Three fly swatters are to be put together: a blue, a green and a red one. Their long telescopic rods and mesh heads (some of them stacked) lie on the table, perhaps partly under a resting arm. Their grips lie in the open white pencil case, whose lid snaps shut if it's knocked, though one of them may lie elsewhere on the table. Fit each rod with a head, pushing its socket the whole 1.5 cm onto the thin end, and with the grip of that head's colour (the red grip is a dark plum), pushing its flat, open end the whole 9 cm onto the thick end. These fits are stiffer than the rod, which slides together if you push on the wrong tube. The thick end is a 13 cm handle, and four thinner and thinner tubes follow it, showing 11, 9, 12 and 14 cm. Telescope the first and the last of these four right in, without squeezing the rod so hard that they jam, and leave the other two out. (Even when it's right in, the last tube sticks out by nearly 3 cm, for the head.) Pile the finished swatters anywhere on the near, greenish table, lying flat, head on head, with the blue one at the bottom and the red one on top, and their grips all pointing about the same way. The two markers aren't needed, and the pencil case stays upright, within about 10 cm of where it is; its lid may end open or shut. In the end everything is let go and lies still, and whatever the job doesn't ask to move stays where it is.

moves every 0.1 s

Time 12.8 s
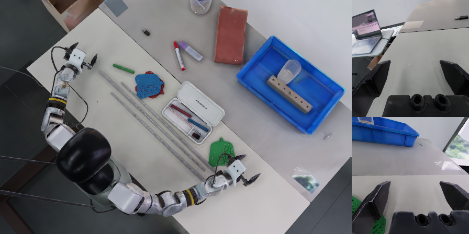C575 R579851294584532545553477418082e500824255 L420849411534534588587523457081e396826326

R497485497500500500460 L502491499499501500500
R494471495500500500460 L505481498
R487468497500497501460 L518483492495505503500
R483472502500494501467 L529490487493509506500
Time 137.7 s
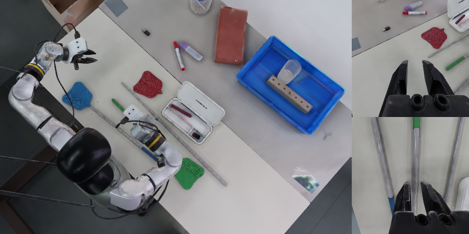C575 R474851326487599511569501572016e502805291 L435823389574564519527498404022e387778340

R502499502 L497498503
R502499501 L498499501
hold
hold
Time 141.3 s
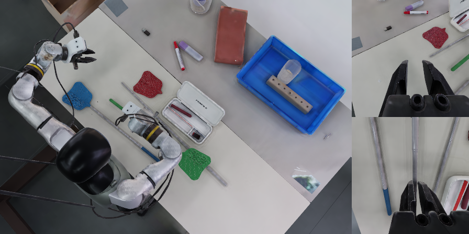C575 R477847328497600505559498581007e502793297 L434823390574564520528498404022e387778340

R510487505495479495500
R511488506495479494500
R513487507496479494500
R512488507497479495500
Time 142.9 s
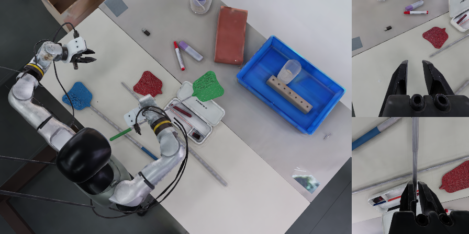C575 R485838335505600504452499588007e503778295 L434823390574564520528498404022e387778340

R503501503500478500500
R501501502500477500500
R500501502500477500500
R500501502500478500500
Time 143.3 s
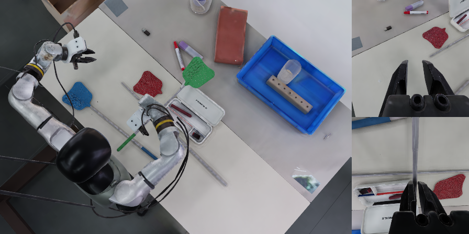C575 R486838336504600504429500571007e503779296 L434823390574564520528498404022e387778340

R500502502500478500500
R499501502500478500500
R498501502500478501500
R495502500500478501500
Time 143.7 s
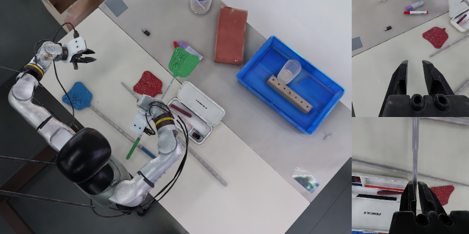C575 R485838336503600505412500548007e501780298 L434823390574564520528498404022e387778340

R493503499499478501500
R490505496498478501500
R488506495497479501500
R487507493496479501500
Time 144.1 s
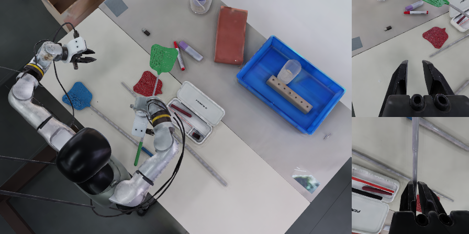C575 R480840335501600503402500521007e498781300 L434823390574564520528498404022e387778340

R485507493496479501500
R485507492496479501500
R485507492496479501500
R485508491496479500500
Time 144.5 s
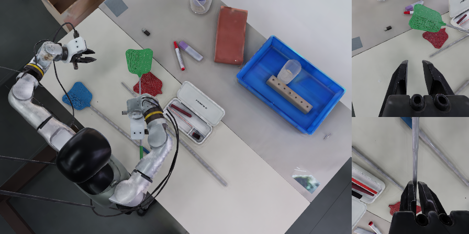C575 R474842333500600498400500493007e493783304 L434823390574564520528498404022e387778340

R484508491496479500500
R482508490497479500500
R481508489497479500500
R480509488497479499500
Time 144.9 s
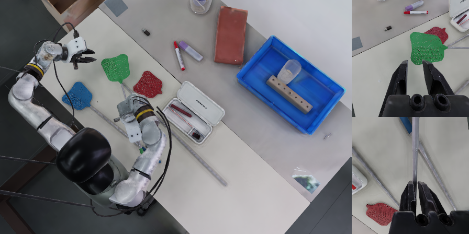C575 R466845330501600495406499466007e488785306 L434823390574564520528498404022e387778340

R478509486497478499500
R479509487497480499500
R482508488497482499500
R486506490498486499500e487498503
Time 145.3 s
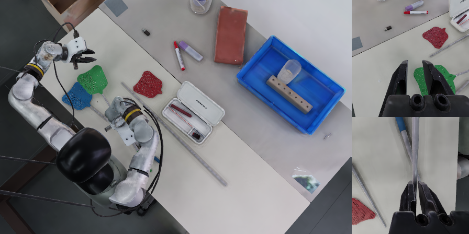C575 R458848325504600492418499443007e482788308 L434823390574564520528498404022e387778340

R490505492498489500500e490495502
R492505494499491499500
R492506494499493500500
R494504496499494499500
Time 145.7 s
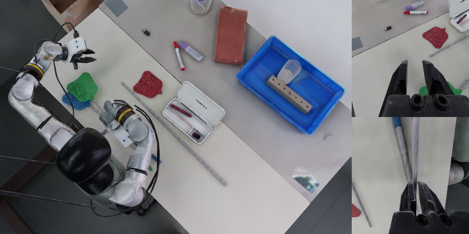C575 R455849324506600492425499434007e478787309 L434823390574564520528498404022e387778340

R495504496499494499500
R494504496499494500500e491493501
R497503498e494489501
R498503499500498500500
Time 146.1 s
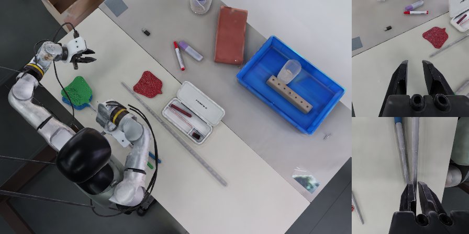C575 R453849323507599493430500429007e476785309 L434823390574564520528498404022e387778340

R497504496498498500500
R499503498
R501502500
R502501501
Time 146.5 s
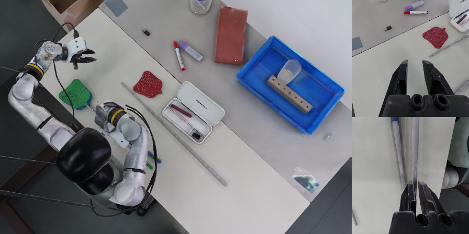C575 R451850322507599491432498427007e474785309 L434823390574564520528498404022e387778340

R502501501
hold
hold
R501506500499502499500
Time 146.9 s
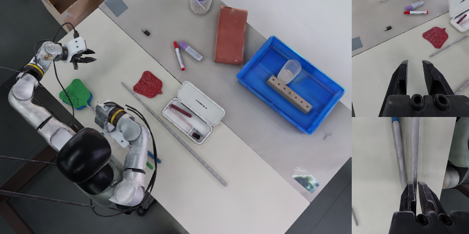C575 R452850322507599491432499427007e474785309 L434823390574564520528498404022e387778340

R500510500
R500512500498501498500
R501511500e489500500
R502507501e490495500
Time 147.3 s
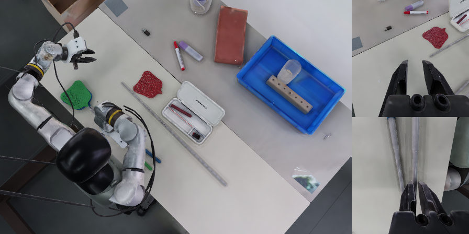C575 R451853322509599489431498428007e471787309 L434823390574564520528498404022e387778340

R502507502500501498500
R500509499
R500508500
R502507501
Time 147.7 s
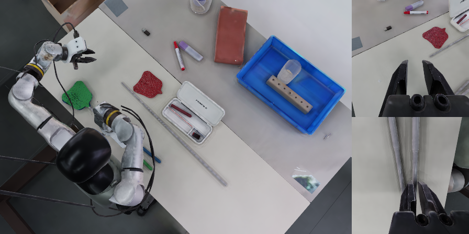C575 R451855322510599488431499428007e469786309 L434823390574564520528498404022e387778340

R500505500
R501504501e496497500
R500502500e496496500
hold
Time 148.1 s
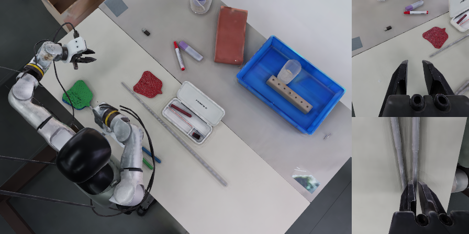C575 R452856323511599489431500428007e468786309 L434823390574564520528498404022e387778340

R499502497
hold
hold
hold
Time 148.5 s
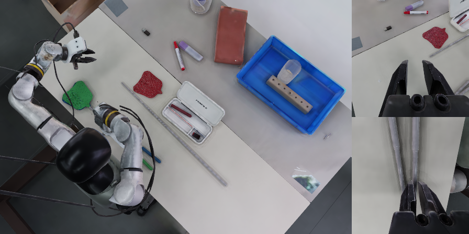C575 R451856322510599489430499428007e468786309 L434823390574564520528498404022e387778340

hold
R500500499499500500514
R500500499499500500509
hold
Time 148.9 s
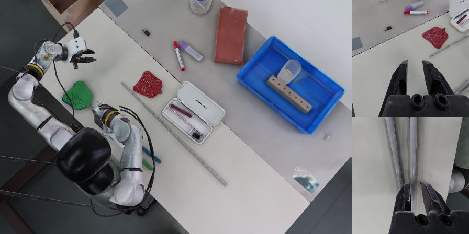C575 R451857322510599488431498428016e468786309 L434823390574564520528498404022e387778340

R502500502
hold
hold
R500486500
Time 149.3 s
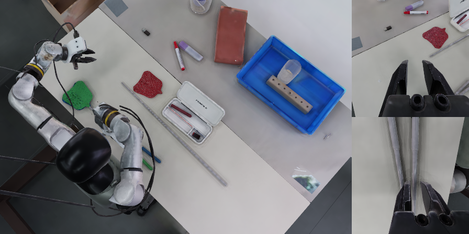C575 R452856322510599488430498428016e468785309 L434823390574564520528498404022e387778340

R500471500500501500500
R501472500499508501500
R503482499497514502500
R505492500496519502500
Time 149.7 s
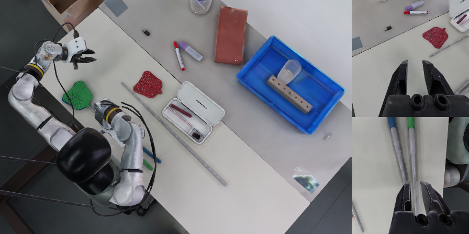C575 R453849322508599485424497436016e470780309 L434823390574564520528498404022e387778340

R510495504497522501500e500492499
R511497506497524500500e499494499
R511498507498525500500
R510498507498525501500
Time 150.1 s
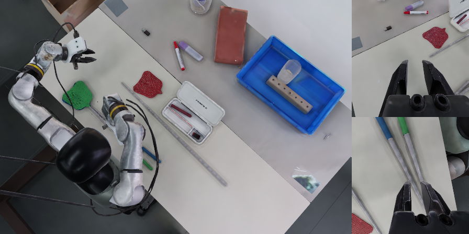C575 R456848323504598480409495459016e470779309 L434823390574564520528498404022e387778340

R510498506497524501500
R511498507498525500500
R512498507498524500500
R510498506497524500500
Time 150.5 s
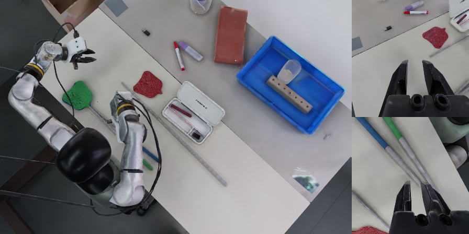C575 R460848324497597475401494486016e472780309 L434823390574564520528498404022e387778340

R512497509498525500500
R512497509498525500500
R511497508498525500500
R512496509498525500500
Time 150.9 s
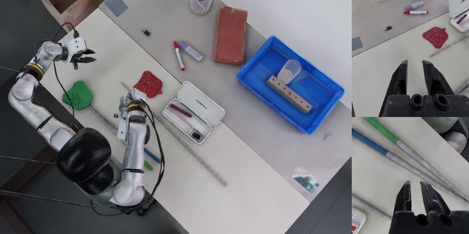C575 R463848325491596472401494511016e474783309 L434823390574564520528498404022e387778340

R511496509499525500500e525503497
R510497509499525500500e526502495
R508497508498523500500
R502498506499514500500
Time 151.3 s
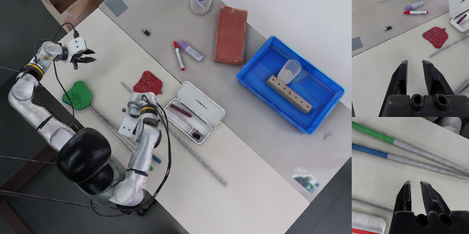C575 R467848327483595473409496541016e483784308 L434823390574564520528498404022e387778340

R504497506499514501500
R506497506499515500500
R506497506499516500500
R506497506499516500500e515500495
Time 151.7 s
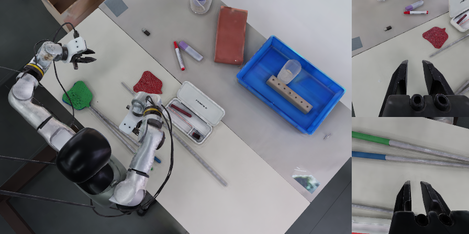C575 R469847328479594474417497555016e486784307 L434823390574564520528498404022e387778340

R507497506499517500500e516501494
R506497507500516500500
R502497505500509500500
R501498504500504500500
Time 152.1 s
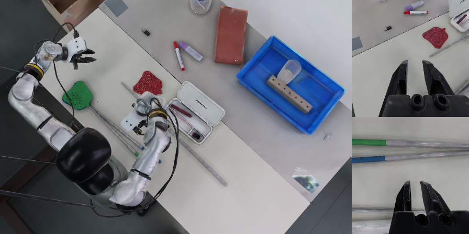C575 R471847329476594476426498567016e490784305 L434823390574564520528498404022e387778340

R499497503
R500496505
R499496504
R499496504
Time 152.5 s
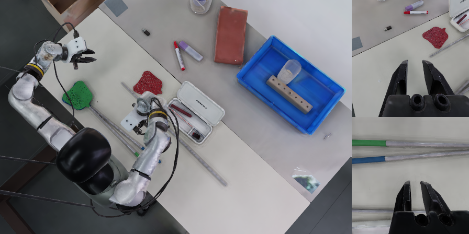C575 R471847329475594475426498568016e490785305 L434823390574564520528498404022e387778340

R499497503
R500498503
R500499502
hold
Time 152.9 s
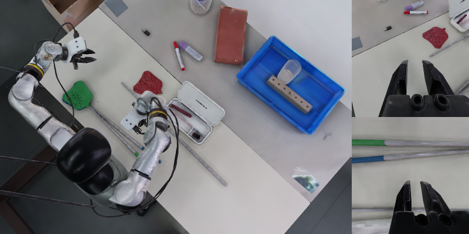C575 R471847330475594476427498568016e490784305 L434823390574564520528498404022e387778340

hold
hold
R503500502500508502500 L505502498500501501540
R506500504500516503500 L510504496501503503540
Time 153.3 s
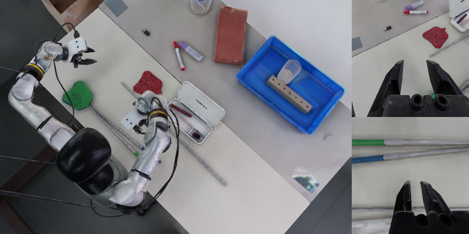C575 R472846330473594478430497572016e491784305 L435823389574565520527499404046e387779340

R507501505500521505500 L520509492501507506540
R505503504500521507500 L526512489502510508525
R504504504501521509500 L529514488502511510512
R504504504501521510500 L527515488502511512500
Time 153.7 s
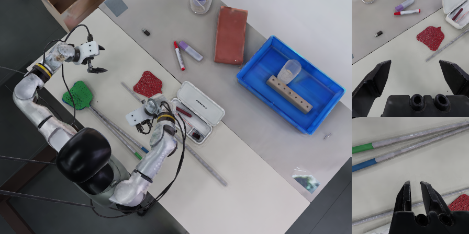C575 R474847333461591488452490587016e496783302 L445825386571569513516503401079e389784343

R504504504501520510500 L526518487502510513500
R503504505502520510500 L525519487502511513500
R503504505502520510500 L526519486502511512500
R503504505502521510500 L526517487502511512500
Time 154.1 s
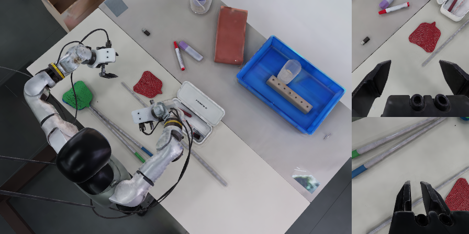C575 R476847335449586503477483596016e501784298 L455831382564577506502506400079e395790347

R503504505502521511500e516507486 L526517487503511512500
R503504505502520511500e515508485 L527516487503511511500
R502503506503520511500 L527516487503511511500
R502502506503519510500 L528515488503512511500
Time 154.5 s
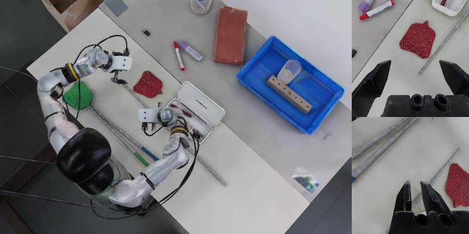C575 R478849337442579520505478598016e506786293 L465836376554584500487508401079e404793351

R502501506503520511500 L527515489503511511500
R501501506503520511500 L527515490504511511500
R501501507503520511500 L527513490504511511500
R501502506502520511500 L528513490504511511500
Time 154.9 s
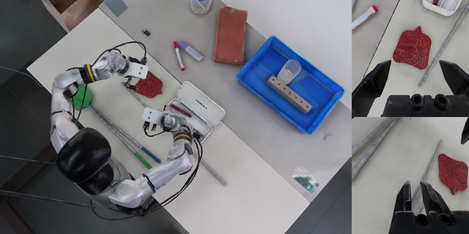C575 R480849340441571538531477592016e509788289 L475841372544590495473508404079e417795354

R502502507503520511500 L528513491504511510500
R502501506503519511500 L526511492504510509500
R500500504502513508500 L518506496504507507500
R499499504501511507500 L516504496504507506500
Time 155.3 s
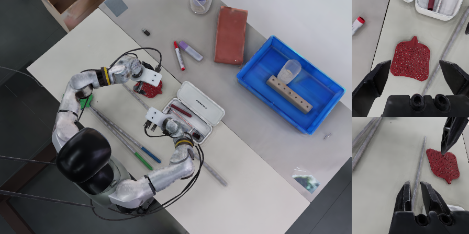C575 R482850342444564552552478583016e511790286 L483846368534594493463507408079e428796353

R499500503501510506500 L516503496503507505500
R499501502501509506500 L517503495503507504500
R499501502502508505500 L514502497503506503500
R498500502501506504500 L512500498503505502500
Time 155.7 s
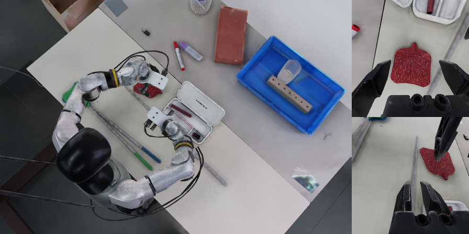C575 R483850343447561559562480576016e511791285 L487848367529595492457505410079e435796351

R498499501501505504500 L511498498503505502500
R498500500501504504500e503506493 L511498497503505502500
R498500500501505504500e503507493 L512498497503505502500
R497500501501504503500 L512499497503505502500
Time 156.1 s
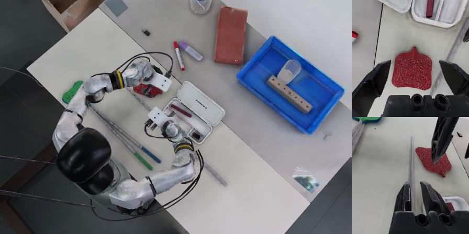C575 R483851344450558564568481571016e512793284 L489849366526596491454505411079e439796349

R496499501501502503500 L510498498503504502500
R496500499 L507497499503503501500
R496499499 L505495500503503500500
R496498499 L505495500503503500500
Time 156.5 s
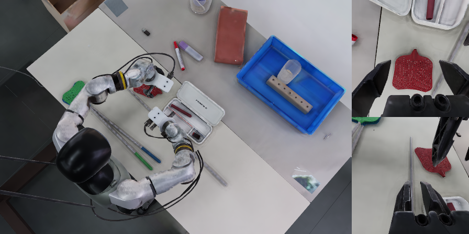C575 R483851344450558565569482570016e512793283 L490850366525597492453504412079e441796348

R496498499 L505495499503503500500
R497499499 L505495499503503500500
R498500499 L504496499
L503498499
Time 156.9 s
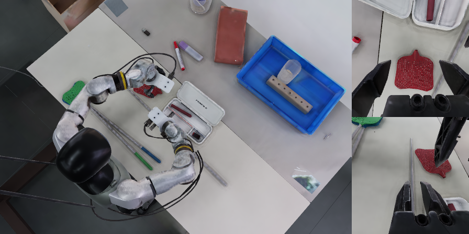C575 R483850344449557565569482570016e512793283 L491849366525597493452506413079e441796348

L502499499
hold
hold
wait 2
R500503501 L500505500500501500460
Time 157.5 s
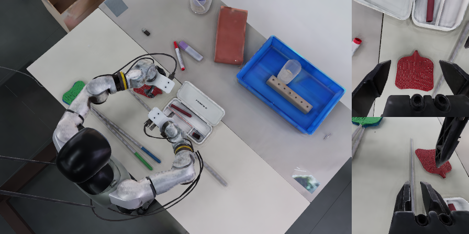C575 R483851344449557565569483570016e512794283 L491849365525597493451507413073e442796348

R500506501 L500511500500502500460
R500508502 L499515500499502500461
R500508502500501499500 L496517502499501501480
R501508502 L497516502500501501492
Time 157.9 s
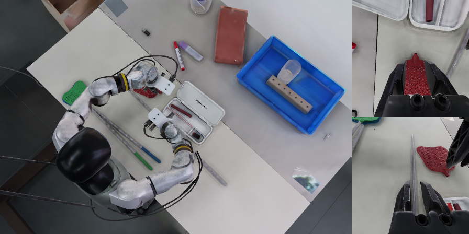C575 R482853344449557564569483570016e512796283 L492852365525597492448506415028e443797347

R501509502 L497516502
R501510502 L497515501500501500500
R501509502 L497515501
R501509501 L497513502
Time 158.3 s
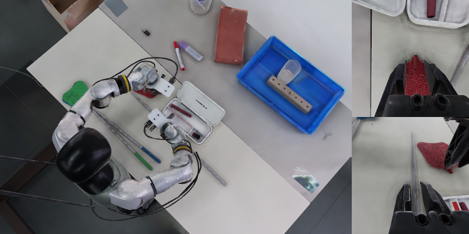C575 R482857344450557565570483569016e510799284 L492857365525597492447507416027e444800346

R501509501 L497513502
R500506501 L494509503
R501503501 L492505504
R501502500 L494502503
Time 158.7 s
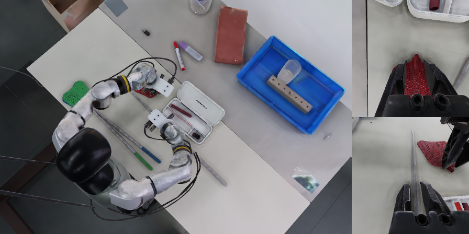C575 R482858344449556565570482569016e510800284 L491859366525597492447507416027e444801345

R501501500 L496502501
R500501500499500499490 L497503500499499501481
R500502499499500499490 L497503500499499501481
L497503500499499501490
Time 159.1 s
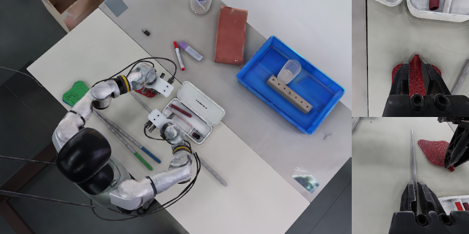C575 R482858344449556565570483569006e510800284 L490859366525597492447507416017e444801345

L498502500499500501492
L498502500499500501492
L498502500500499500492
R501496498500500500506 L498494500
